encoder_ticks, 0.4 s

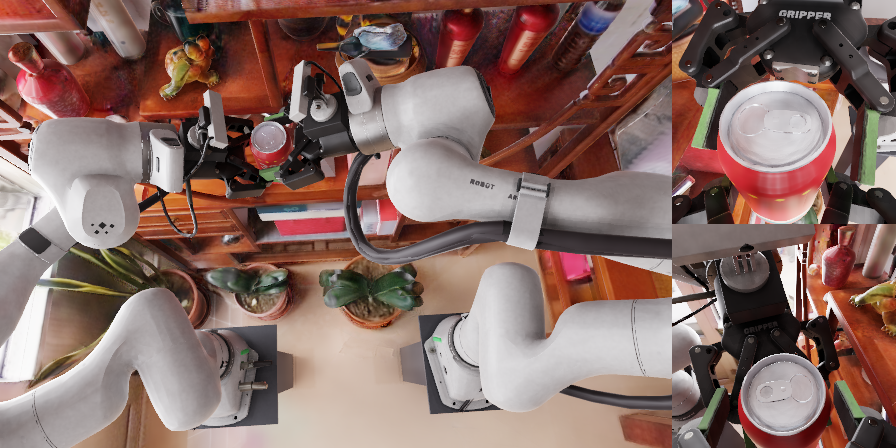R joints 80 -46 -28 -147 33 156 -58, 303 104 522, 7 89 -44, 100 -9 -1, 91. L joints -62 -77 40 -160 -3 138 51, 305 86 483, 15 -87 -47, -99 -17 0, 67. Camera -38 1 1122, 32 -1 -95, -6 -100 -1
2958,1523,1726,381,2419,3827,1387,91,1339,1173,2502,227,2015,3616,2625,67

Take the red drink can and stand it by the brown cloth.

2959,1526,1723,388,2421,3826,1382,91,1339,1170,2503,226,2014,3617,2625,27
